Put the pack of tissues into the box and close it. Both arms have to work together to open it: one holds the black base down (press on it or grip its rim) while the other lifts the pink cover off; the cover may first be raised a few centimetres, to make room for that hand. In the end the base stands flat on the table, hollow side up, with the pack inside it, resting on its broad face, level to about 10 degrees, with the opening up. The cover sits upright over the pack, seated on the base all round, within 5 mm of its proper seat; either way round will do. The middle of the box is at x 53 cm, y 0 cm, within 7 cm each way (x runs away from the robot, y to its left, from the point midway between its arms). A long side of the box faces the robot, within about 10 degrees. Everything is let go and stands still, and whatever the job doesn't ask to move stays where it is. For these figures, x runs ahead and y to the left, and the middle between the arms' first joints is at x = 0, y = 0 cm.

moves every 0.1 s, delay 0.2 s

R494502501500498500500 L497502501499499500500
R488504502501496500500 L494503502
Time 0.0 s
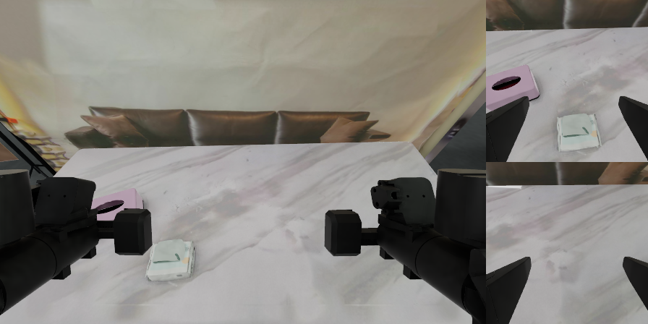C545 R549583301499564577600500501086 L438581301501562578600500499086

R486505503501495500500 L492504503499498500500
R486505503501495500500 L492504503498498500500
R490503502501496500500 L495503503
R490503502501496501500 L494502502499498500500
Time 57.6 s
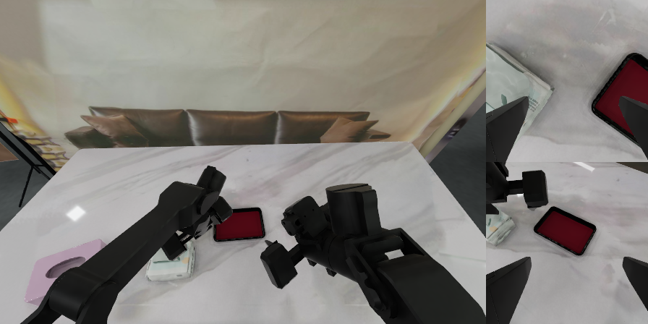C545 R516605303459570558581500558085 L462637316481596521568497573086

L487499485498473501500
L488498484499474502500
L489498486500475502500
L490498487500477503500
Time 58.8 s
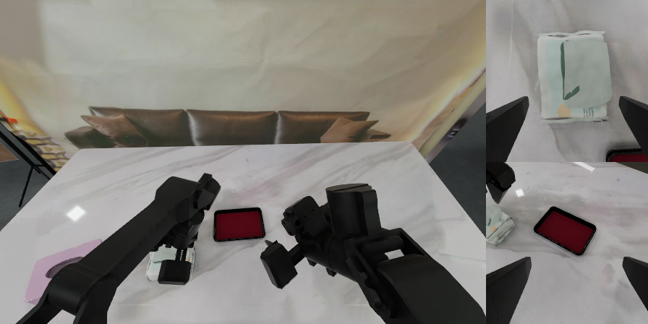C545 R516605303459570558581500558085 L451635304464593499494499600086

hold
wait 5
L499502500
L498504499
L498505500
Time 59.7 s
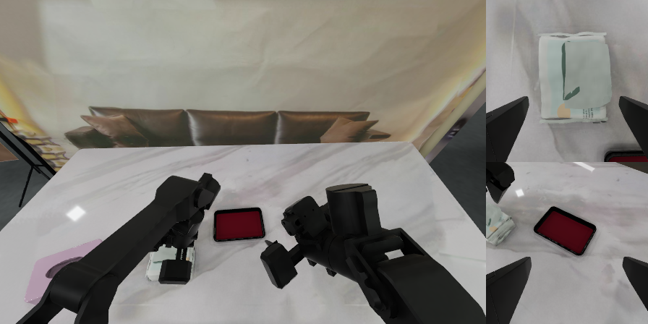C545 R516605303459570558581500558085 L451635303463593498493500600086

L498504500
L499504500
L498504499
L498503500
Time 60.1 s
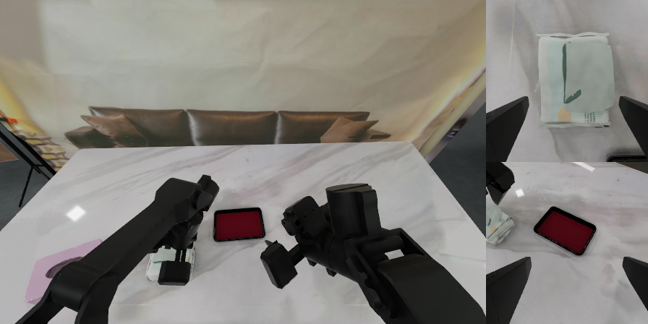C545 R516605303459570558581500558085 L450636303463593498493500600086

L497504500
L498504500
L498505499
L498504499
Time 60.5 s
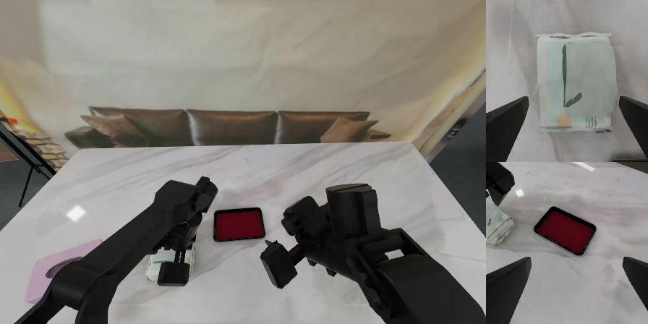C545 R516605303459570558581500558085 L449638303464593498493500600086

L499503499
L499503501
L499503500
L498504500
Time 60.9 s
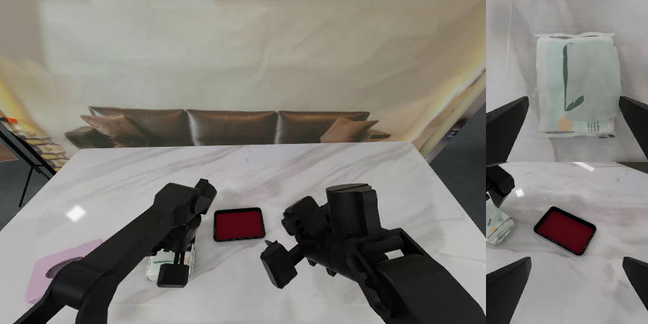C545 R516605303459570558581500558085 L449639303464593498493500600086

L498504500
L498504499
L498504499
L498503500
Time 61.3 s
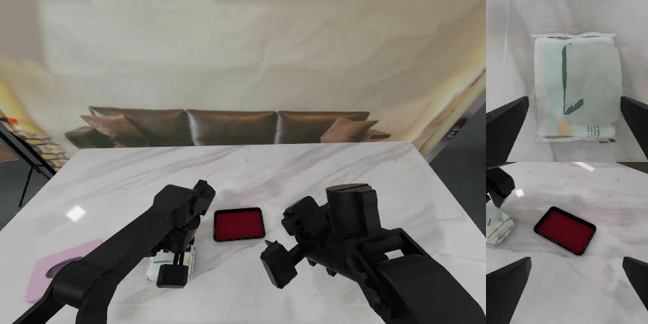C545 R516605303459570558581500558085 L448641303464593498493500600086

L499503500
L499504500
L498505500
L498504499
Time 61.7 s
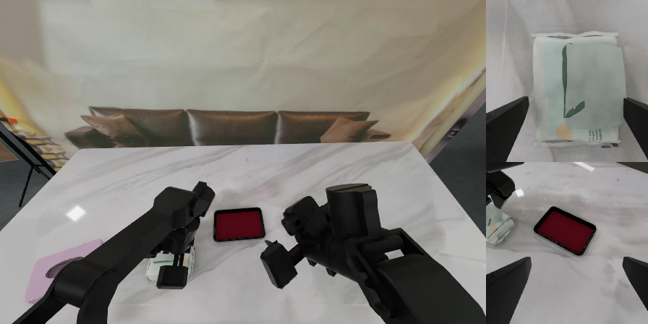C545 R516605303459570558581500558085 L447642303464593498493500600086

L498504499
L498505500
L499503500
L499501500
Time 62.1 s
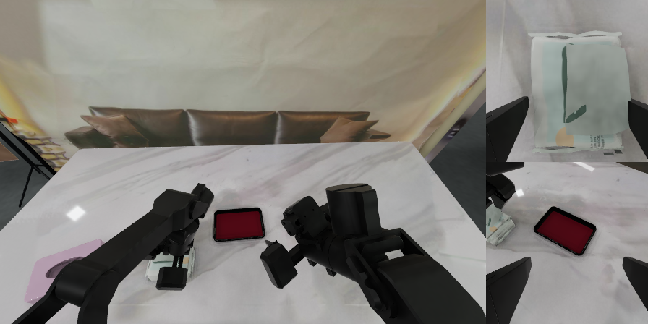C545 R516605303459570558581500558085 L447644303464593498493500600086

hold
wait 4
L500501500500500501495
L500501499500500500495
L500500500500500500492
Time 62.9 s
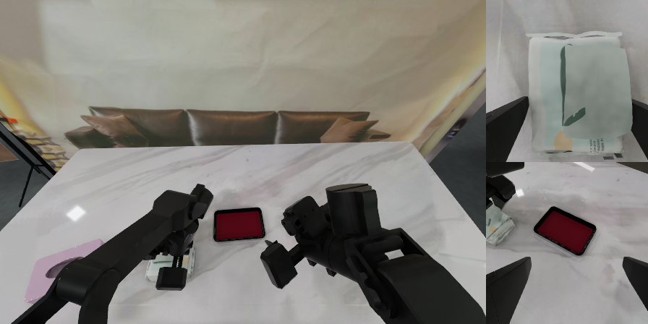C545 R516605303459570558581500558085 L446645303463593498493500600083

L500500500500500500492
L500500500500500500492
L500500500500500500492
L500500499500500500495
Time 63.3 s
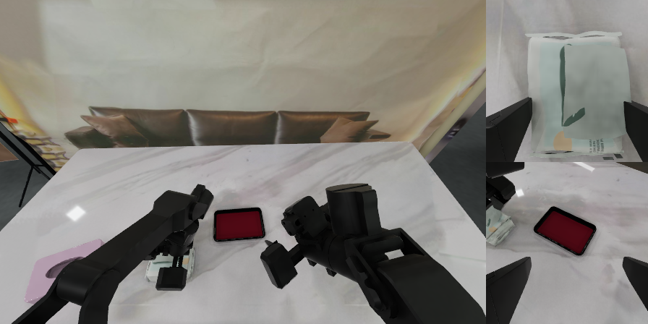C545 R516605303459570558581500558085 L446645303463593498494500600075

L500500500500500500492
L500500500500500500495
L500500500500500500495
L500500501501500500506
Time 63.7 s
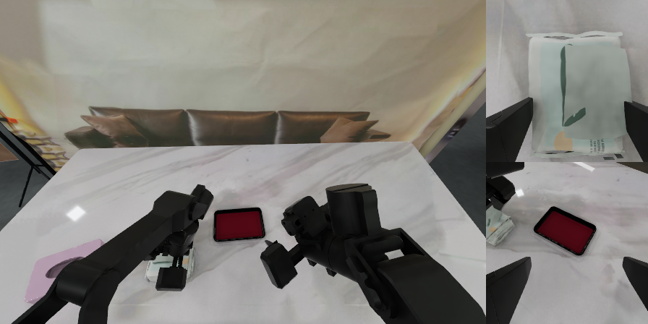C545 R516605303459570558581500558085 L446645303463593498494500600074

hold
L500489500
L500478500
L500471500
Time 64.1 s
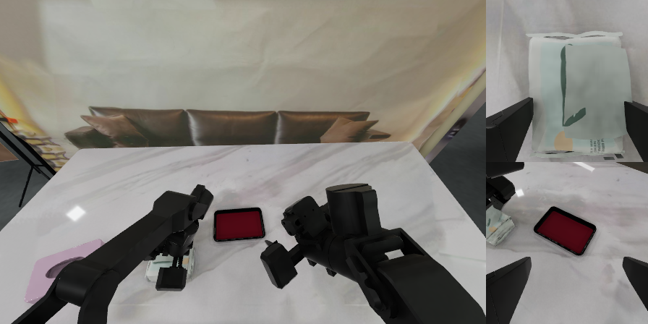C545 R516605303459570558581500558085 L446644303463593499494499600074

L500470500
L500482500
L500494501
hold
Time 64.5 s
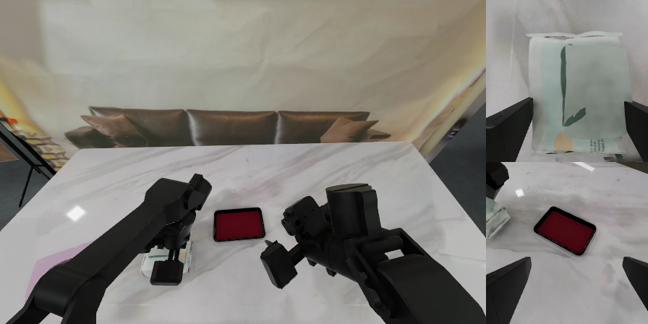C545 R516605303459570558581500558085 L446633302463593498494500600074

hold
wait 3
L501500501499503499500
L503499503497507498500
L505499505496510497500
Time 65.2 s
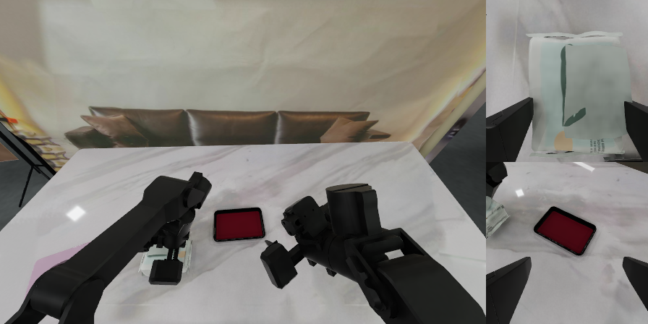C545 R516605303459570558581500558085 L447633303463593498494499600074

L507498506495513497500
L508498506495516496500
L509498507495519495500
L511498508494521494500
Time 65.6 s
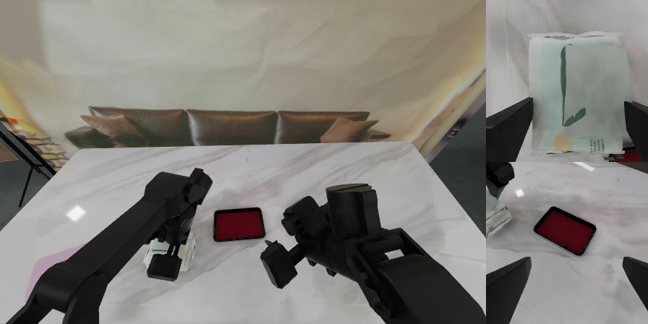C545 R516605303459570558581500558085 L449633305468595499512505599074

L512498508493523494500
L513497509494524494500
L513497509495526494500
L514497509495527494500
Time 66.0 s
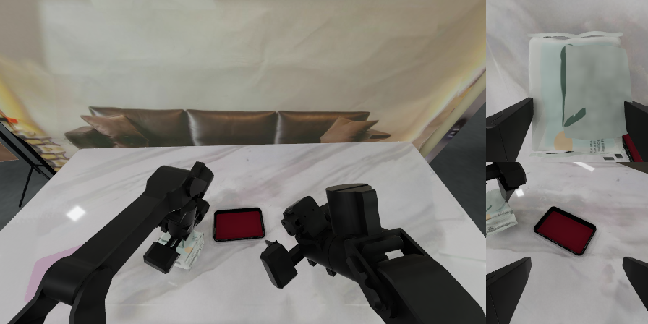C545 R516605303459570558581500558085 L454632308476597499543511590074

L514496509495527494500
L513496509496527494500
L513496508497527494500
L513496508498526494500
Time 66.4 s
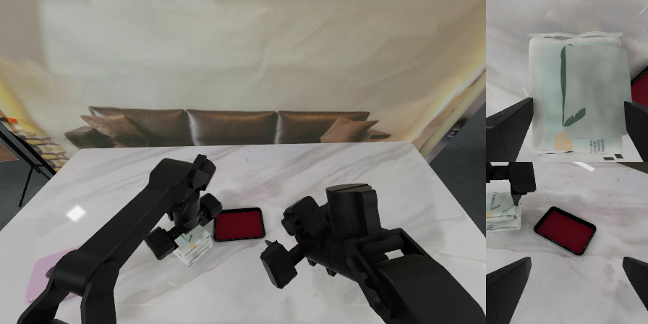C545 R516605303459570558581500558085 L459631312484599501573511567074

L512496508498525494500
L511496507498524495500
L511497506499522496500
L510497505500519496500
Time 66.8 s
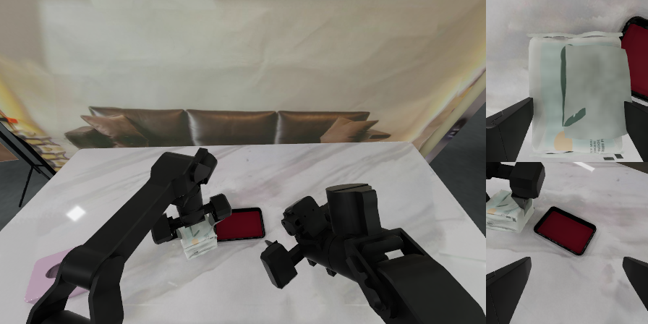C545 R516605303459570558581500558085 L464629315493600502593506537074

L508497504500516496500
L506498504500513497500
L505498503500510498500
L503499501500506499500
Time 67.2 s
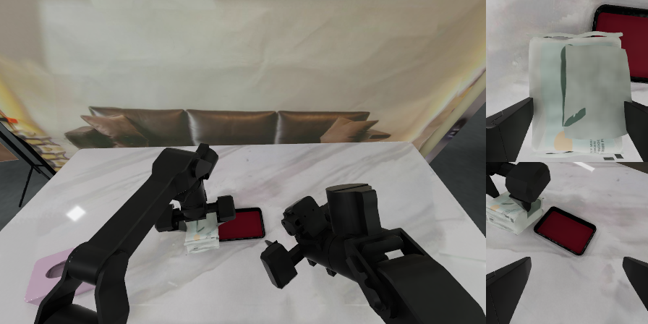C545 R516605303459570558581500558085 L467628317499600503599500514074

hold
hold
hold
hold
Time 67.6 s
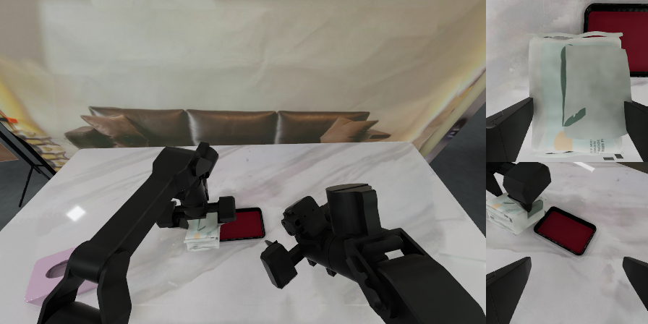C545 R516605303459570558581500558085 L467628317500600503600500509074

hold
L500500500
L502501502500503499500
L504502503500507498500
L505502504501512498500
L507503505501515498500
L508504507502518497500
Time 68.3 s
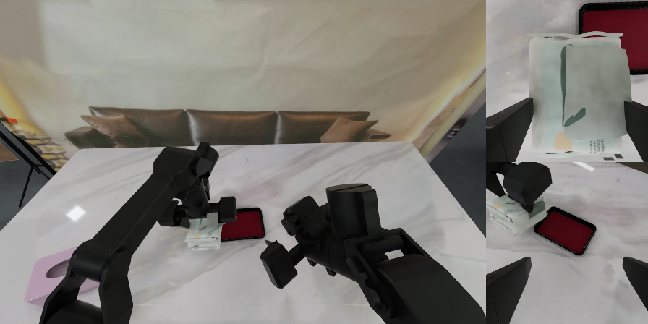C545 R516605303459570558581500558085 L469628318502600503600498501074

L511505508502521496500
L511506508503523496500
L512505509503524496500
L512506509504526495500
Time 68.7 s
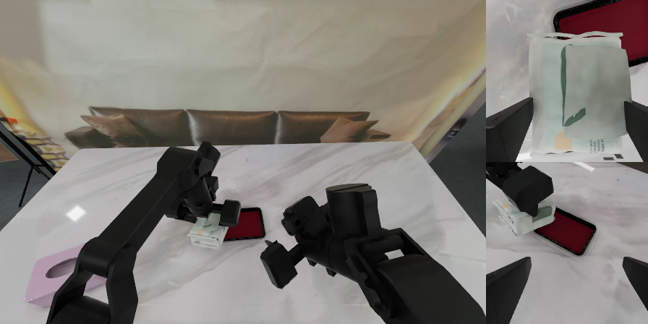C545 R516605303459570558581500558085 L472630321509600504596493473074

L513506509505527495500
L513506509505528495500
L514505510506528496500
L514504510507528495500
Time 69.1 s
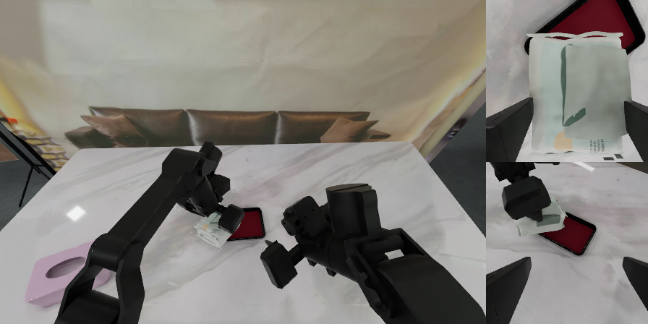C545 R516605303459570558581500558085 L477633325518598505579489440074

L513506509508528496500
L512505508508526496500
L512505508508525496500
L511504508508523496500
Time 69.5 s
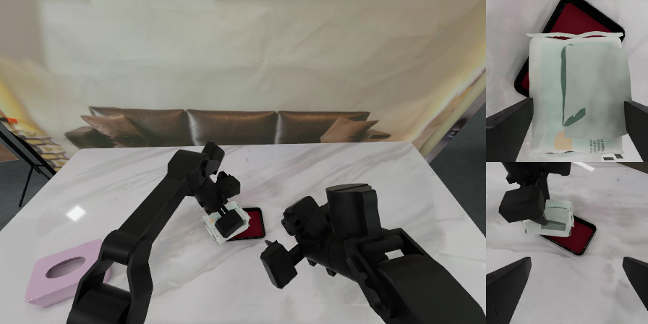C545 R516605303459570558581500558085 L482635328526596507550492414074

L510503507508521497500
L509503506507519497500
L508503505506516497500
L506502505505513498500
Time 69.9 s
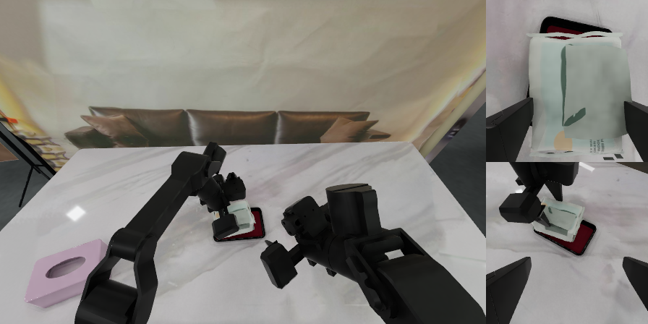C545 R516605303459570558581500558085 L486636331534594507523499403074

L504502504504510499500
L503501502503506499500
hold
hold
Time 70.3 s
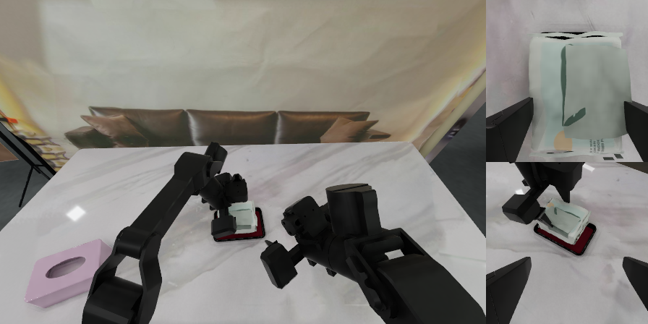C545 R516605303459570558581500558085 L488637332537593507508505400074

hold
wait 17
L500502500
L500503500499500500500
L500505500
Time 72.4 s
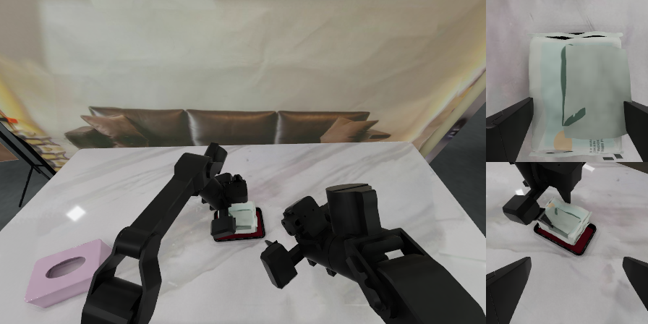C545 R516605303459570558581500558085 L488637332537592508508505400074

L500505500
L500506499499500501500
L500506499
L500504500
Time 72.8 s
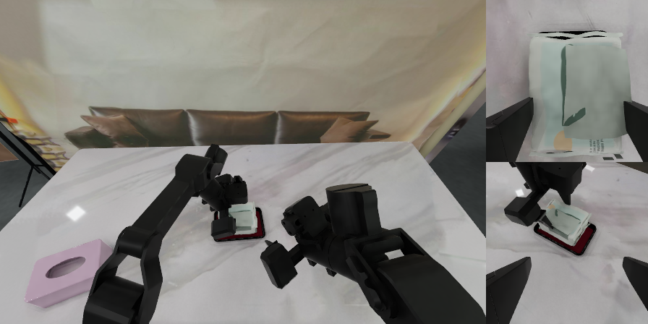C545 R516605303459570558581500558085 L488639332537593507508504400074

L500506500499500500500
L500505500
L500505500499500500500
L501506499
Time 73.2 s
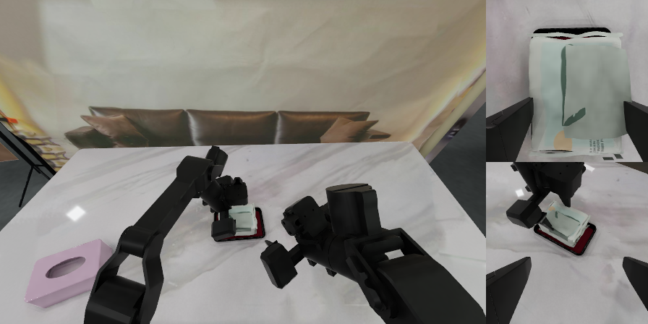C545 R516605303459570558581500558085 L488641332537593506508503400074

L501505500499500501500
L501505499
L500505500
L499506500
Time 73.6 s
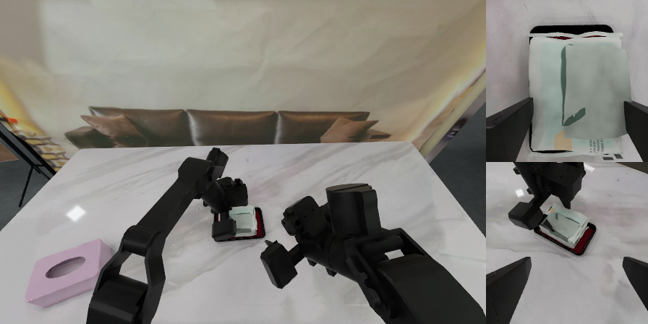C545 R516605303459570558581500558085 L488642332536593505508502400074

L500505499
L500505499
L500505500
L500505500
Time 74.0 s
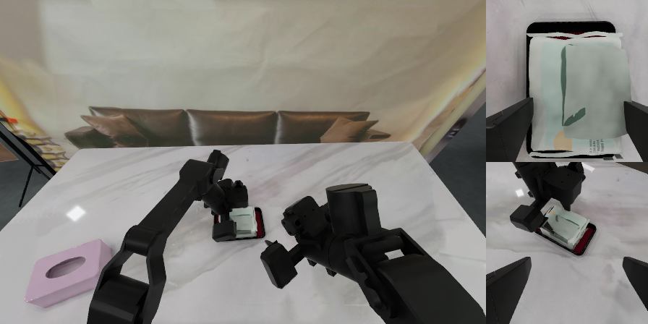C545 R516605303459570558581500558085 L488644332536593505508502400074

L500500500
L500500500
hold
hold
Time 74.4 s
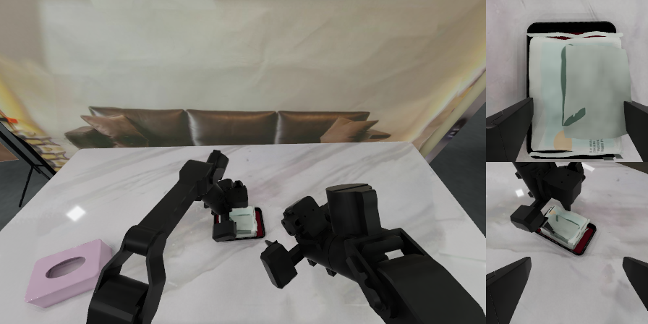C545 R516605303459570558581500558085 L488644332536593505508502400074

hold
L500500500501500500514
L500501500500500500512
L500501499500500500507
hold
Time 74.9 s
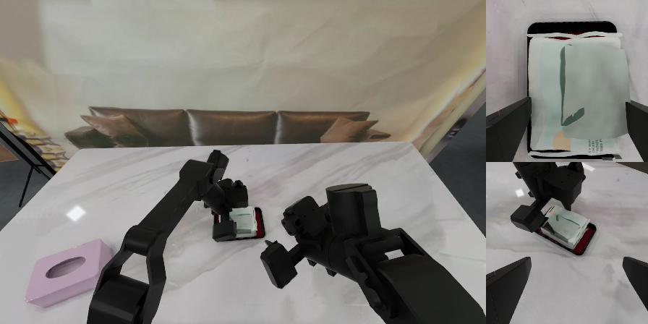C545 R516605303459570558581500558085 L488644332536593506508503400088

hold
hold
hold
hold
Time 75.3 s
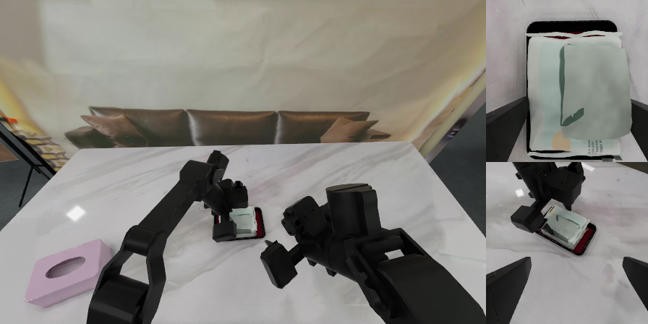C545 R516605303459570558581500558085 L488644332536593505508503400085

hold
L497491500
L494483499501500500500
L494476501503500499500
L494476501504500499500
L497487500
L499495500
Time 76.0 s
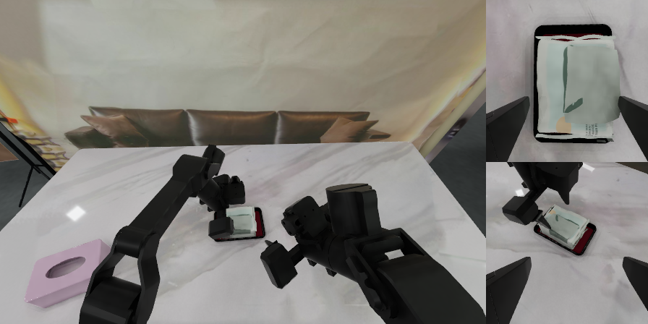C545 R516605303459570558581500558085 L486637332537593508509505401085

hold
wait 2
L494501502499498500500
L476498506499491500500
L451496509499482501500
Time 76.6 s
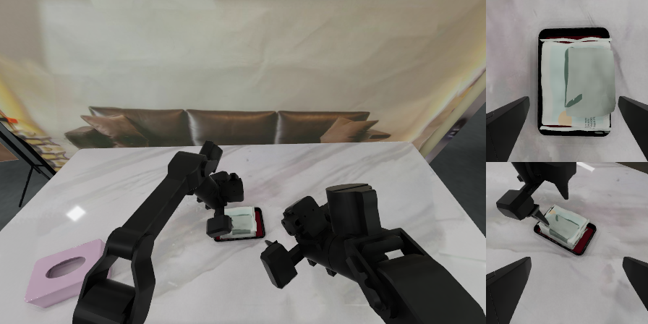C545 R516605303459570558581500558085 L485635332537593509509506401085

L426494510498472501500
L405494506497465501500
L391493498497459501500
L382493486497455501500
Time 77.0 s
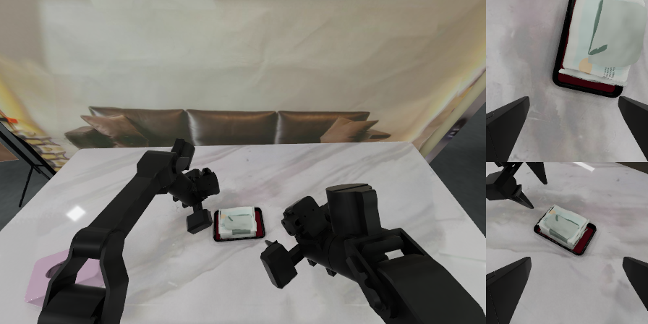C545 R516605303459570558581500558085 L458633336531593518542503409085

L379494472497452500500
L382495458497450500500
L389495446498450500500
L404497438498453499500
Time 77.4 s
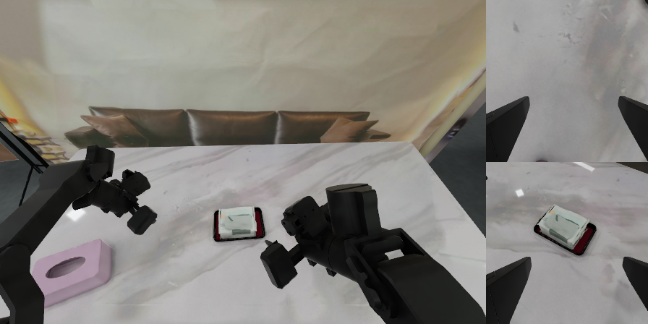C545 R516605303459570558581500558085 L410631326514595529589501455085

L419499434499456499500
L434499436500461500500
L451500443500468500500
L466501456500476500500
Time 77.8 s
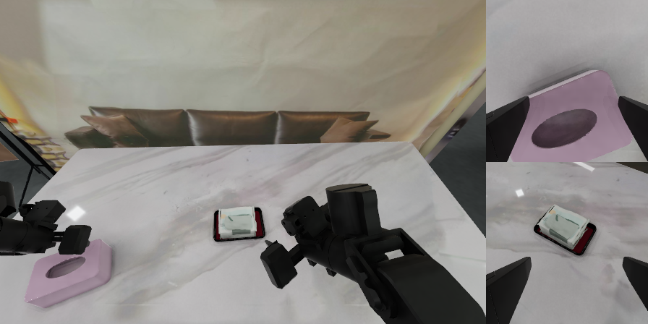C545 R516605303459570558581500558085 L376630300495595530599500516085

L482500474500486500500
L493500490500494500500
hold
hold
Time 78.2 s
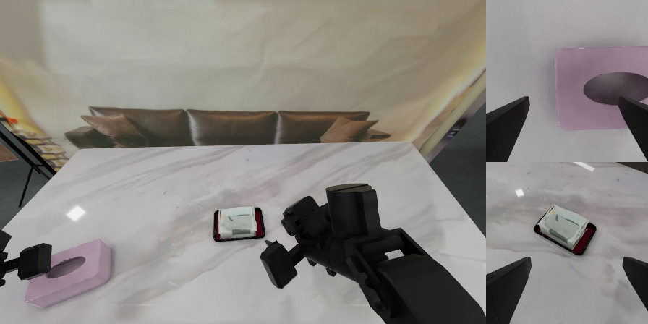C545 R516605303459570558581500558085 L367630288488595527593501537085

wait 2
L500501500
L500504500
L499504501
L499505501
L500505501
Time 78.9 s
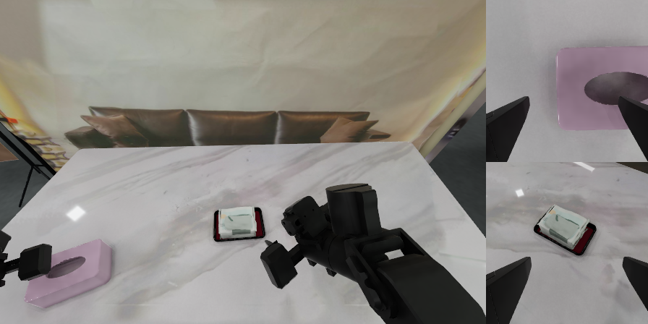C545 R516605303459570558581500558085 L367631288488595528593501537085

L499505501
L499504502
L499505501
L500505501
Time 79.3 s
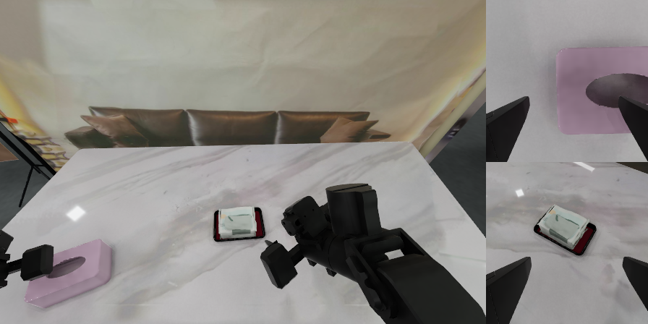C545 R516605303459570558581500558085 L366632289488595528593501537085

L500505501
L499505501
L500505501
L500505501
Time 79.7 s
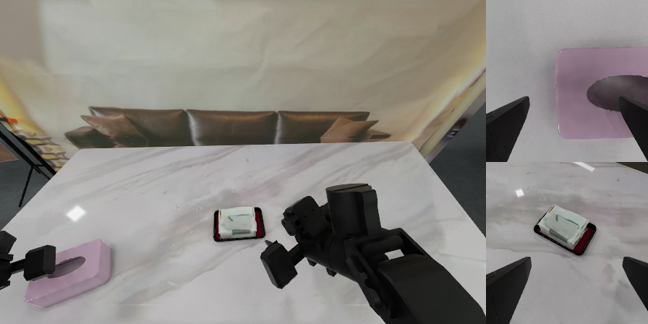C545 R516605303459570558581500558085 L366634289488595528593501537085

L500506501
L499505501
L499505501500499500500
L500504501
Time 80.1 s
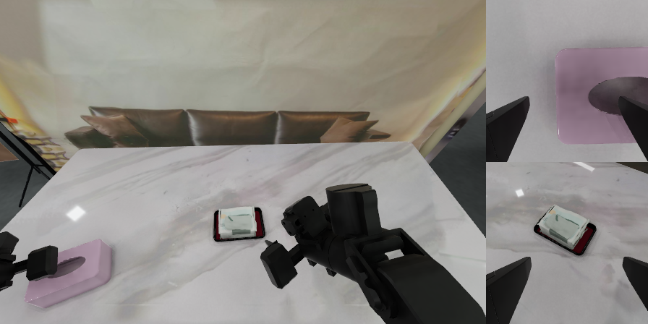C545 R516605303459570558581500558085 L366636289488595528593501537085

L500504501
L500504501
L500505501
L499505501
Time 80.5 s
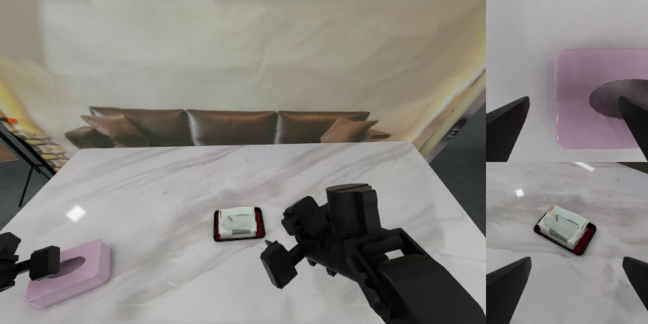C545 R516605303459570558581500558085 L366637290488595528592501538085

L500505502
L500503501
L500504501
L499504501
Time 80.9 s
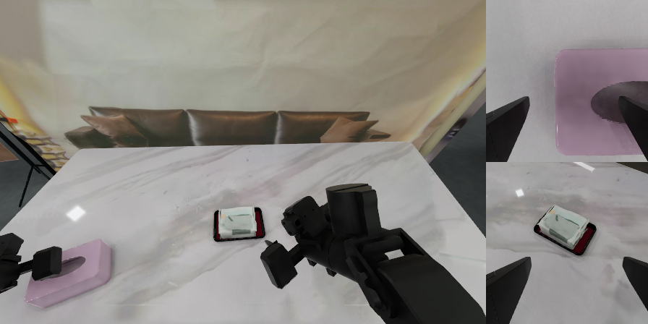C545 R516605303459570558581500558085 L366639290488595528592501538085

L499505501
L500505501
L500505502
L499504501
